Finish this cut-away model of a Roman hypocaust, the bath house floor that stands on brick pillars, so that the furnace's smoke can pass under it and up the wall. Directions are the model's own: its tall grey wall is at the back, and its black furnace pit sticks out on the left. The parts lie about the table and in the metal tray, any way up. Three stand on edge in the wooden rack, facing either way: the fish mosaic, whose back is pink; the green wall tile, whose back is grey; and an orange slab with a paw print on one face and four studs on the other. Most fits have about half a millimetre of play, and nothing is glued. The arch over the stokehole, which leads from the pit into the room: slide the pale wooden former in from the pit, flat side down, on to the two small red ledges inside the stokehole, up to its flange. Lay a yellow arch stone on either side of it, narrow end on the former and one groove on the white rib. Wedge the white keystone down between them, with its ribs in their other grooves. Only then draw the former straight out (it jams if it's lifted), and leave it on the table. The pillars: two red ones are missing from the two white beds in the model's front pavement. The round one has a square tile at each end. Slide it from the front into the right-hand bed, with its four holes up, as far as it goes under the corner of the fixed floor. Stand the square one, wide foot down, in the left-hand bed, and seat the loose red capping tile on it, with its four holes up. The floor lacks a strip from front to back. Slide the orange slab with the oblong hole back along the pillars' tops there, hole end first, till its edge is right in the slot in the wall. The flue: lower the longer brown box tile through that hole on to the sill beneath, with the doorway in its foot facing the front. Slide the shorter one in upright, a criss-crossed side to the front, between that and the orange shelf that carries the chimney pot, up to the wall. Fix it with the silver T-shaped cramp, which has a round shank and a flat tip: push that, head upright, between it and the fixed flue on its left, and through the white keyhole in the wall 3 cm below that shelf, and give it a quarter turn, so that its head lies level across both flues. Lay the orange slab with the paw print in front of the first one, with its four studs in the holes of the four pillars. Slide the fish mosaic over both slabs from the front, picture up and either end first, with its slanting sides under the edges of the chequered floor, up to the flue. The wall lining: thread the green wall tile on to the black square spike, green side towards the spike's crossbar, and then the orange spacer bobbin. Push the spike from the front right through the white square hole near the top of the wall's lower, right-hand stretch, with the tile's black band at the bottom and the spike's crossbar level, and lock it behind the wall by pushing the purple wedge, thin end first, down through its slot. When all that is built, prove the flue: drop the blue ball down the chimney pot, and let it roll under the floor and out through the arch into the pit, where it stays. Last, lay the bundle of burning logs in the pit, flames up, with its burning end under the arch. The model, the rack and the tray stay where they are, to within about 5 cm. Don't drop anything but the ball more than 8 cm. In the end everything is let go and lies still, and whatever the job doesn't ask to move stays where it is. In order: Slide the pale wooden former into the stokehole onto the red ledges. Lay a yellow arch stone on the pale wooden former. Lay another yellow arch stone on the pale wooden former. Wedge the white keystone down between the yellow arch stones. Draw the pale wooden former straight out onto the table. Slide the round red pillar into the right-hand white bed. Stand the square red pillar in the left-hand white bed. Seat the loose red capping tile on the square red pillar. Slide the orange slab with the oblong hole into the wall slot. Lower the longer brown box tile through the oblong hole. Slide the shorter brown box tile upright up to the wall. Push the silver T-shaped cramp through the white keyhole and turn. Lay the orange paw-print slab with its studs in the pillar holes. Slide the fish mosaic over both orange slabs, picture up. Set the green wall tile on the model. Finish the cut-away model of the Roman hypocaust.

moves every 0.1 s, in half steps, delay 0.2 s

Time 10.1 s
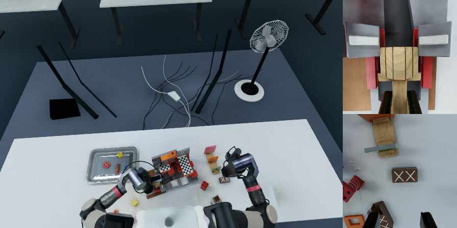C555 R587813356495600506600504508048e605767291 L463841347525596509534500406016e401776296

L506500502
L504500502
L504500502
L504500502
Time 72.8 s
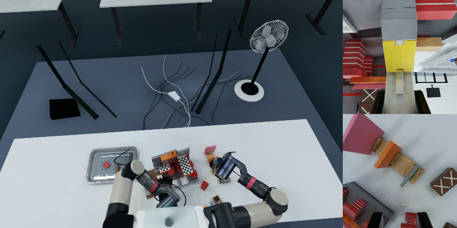C555 R569813368497594534576524439040e614746299 L479822353476567570405500468032e447746338

L498504502
L498504500
L498506500
L500506500
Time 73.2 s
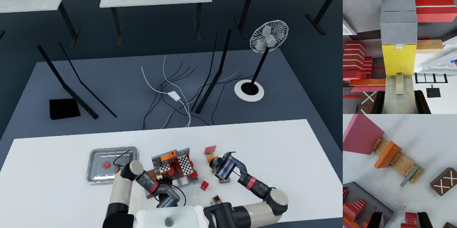C555 R569813368497594534576524439040e614746299 L478823353476567570406500467032e446747337

L500506500
L500506500e490514495
L498506500e488516495
L496506500
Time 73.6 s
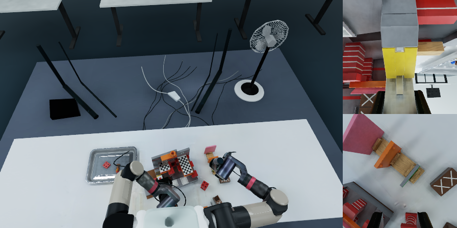C555 R569813368497594534576524439040e614746299 L479824353476567570405500468032e446748337

L498504500
L498504500
L498506500
L498506500
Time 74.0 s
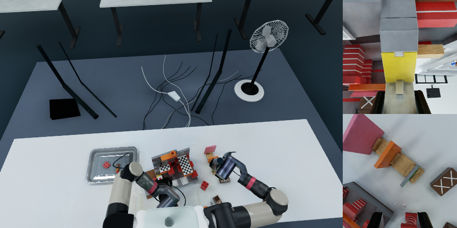C555 R569813368497594534576524439040e614746299 L479825353476567570406500467032e445750336

L500506500
L500506500e490514495
L498506498e488516493
L498506500
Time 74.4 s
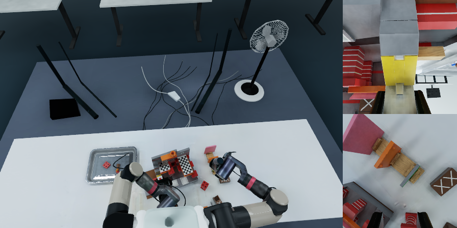C555 R569813368497594534576524439040e614746299 L479826353476567570405500468032e445751336

L498504502
L500504500
L500506500
L500506500
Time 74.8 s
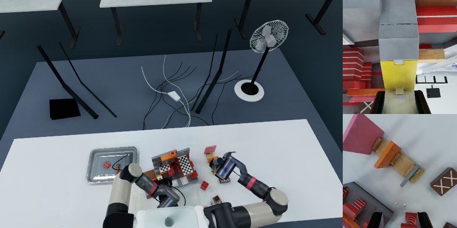C555 R569813368497594534576524439040e614746299 L478827353475567570406500467032e444753335

L498506500e490514493
L500506500e488516493
L500500500
L500500500
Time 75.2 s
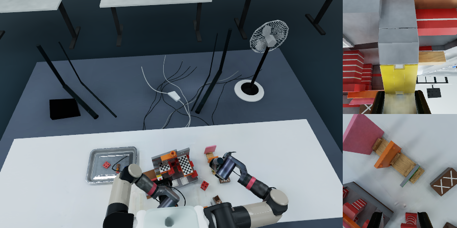C555 R569813368497594534576524439040e614746299 L478828353476567570406500467032e443754335

hold
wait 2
L500500500500500500514
L500500500500500500508
L500500500500500500507
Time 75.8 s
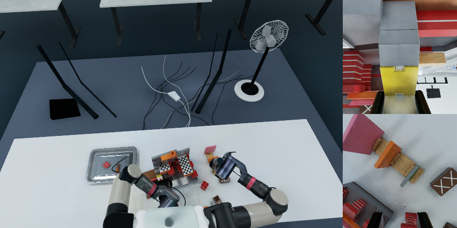C555 R569813368497594534576524439040e614746299 L479828353475567570406500467032e443755334

hold
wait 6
L508474474
L518450447
L519464461
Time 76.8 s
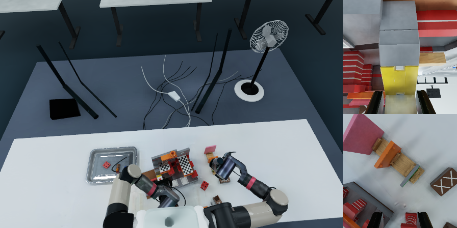C555 R569813368497594534576524439040e614746299 L478826351474567570406499466040e445754335

L508482497504506502500
hold
hold
hold
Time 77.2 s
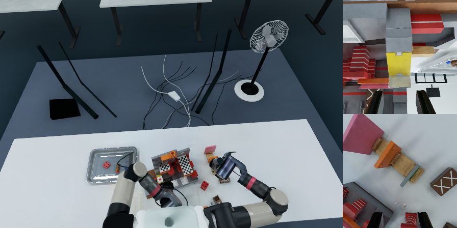C555 R569813368497594534576524439040e614746299 L481822346475567570406500467040e450749336

hold
L502500496498498498500e498502500
L505506488492492493500e490508499
L506512476485482485500e478516496
L508516468477474478500e466522494
L513514463472468472500e457528491
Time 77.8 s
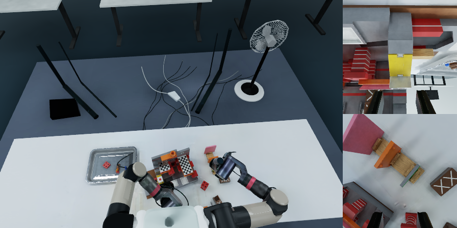C555 R569813368497594534576524439040e614746299 L482823344475571565408503462040e448751336

L515512461470460466500e447534486
L515508463468454464500e441538482
L512502471467450462500e434538475
L509496481467446460500e426538471
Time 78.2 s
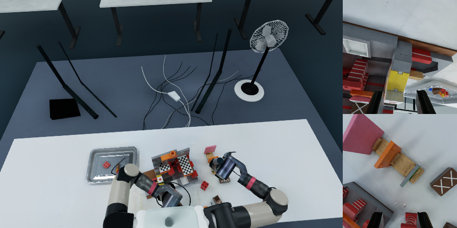C555 R569813368497594534576524439040e614746299 L485825337479588543423512437040e438757333

L501490492469442458500e422536464
L492484503473440460500e421534458
L479480517477440462500e423530453
L468478524478440464500e423526449
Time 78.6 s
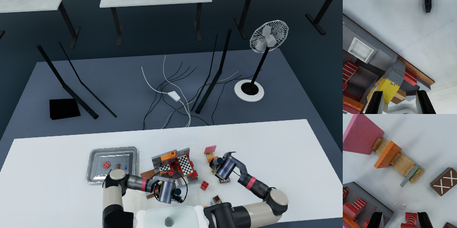C555 R569813368497594534576524439040e614746299 L485823335495598517459513410040e424764326

L458476531482442469500e428520447
L450476533488446473500e434514447
L443478534492450477500e440508448
L442478530493456481500e445504450
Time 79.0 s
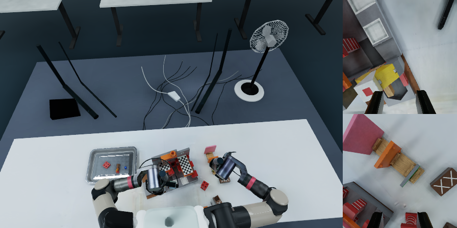C555 R569813368497594534576524439040e614746299 L478818341514599506500506400040e410768316

L444480528495462484500e453500457
L452484523497470488500e462498463
L461488515499478492500e474496472
L477492508500488496500e483498483
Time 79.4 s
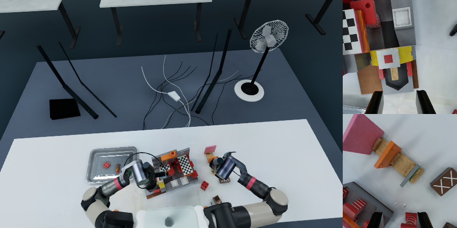C555 R569813368497594534576524439040e614746299 L467814347523597508528501404040e401768308

L490498503e492498493
hold
hold
hold
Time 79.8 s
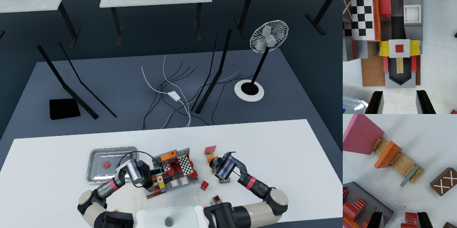C555 R569813368497594534576524439040e614746299 L464813348524597509533501405040e399769305

hold
L506534504e507512490
L512600507e518534475
L512622497e522540469
L505570488e511522481
L502518496
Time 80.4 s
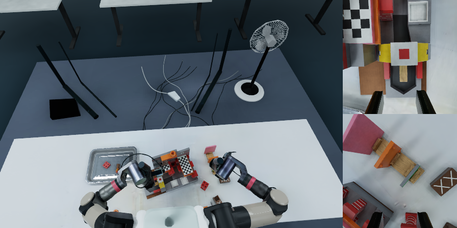C555 R569813368497594534576524439040e614746299 L466828349524597509533501406040e400772303

hold
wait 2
L502508500500500500495
L504516502500500500495
L506520500500500500495
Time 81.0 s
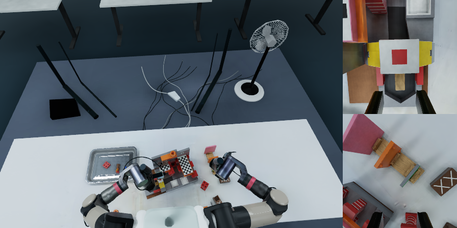C555 R569813368497594534576524439040e614746299 L466830348524597509533501406038e401774301

L504518498
L504516498
L504516500
L504514500
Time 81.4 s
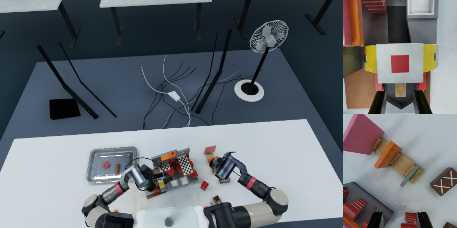C555 R569813368497594534576524439040e614746299 L467834349524597509533501406034e402775301

L502512498
L502512498
L502512500
L502508500
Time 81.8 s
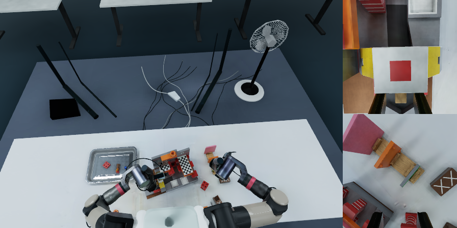C555 R569813368497594534576524439040e614746299 L468836349525596509533501406034e403776301

L502508498
L502508500
L502508498
L500506500
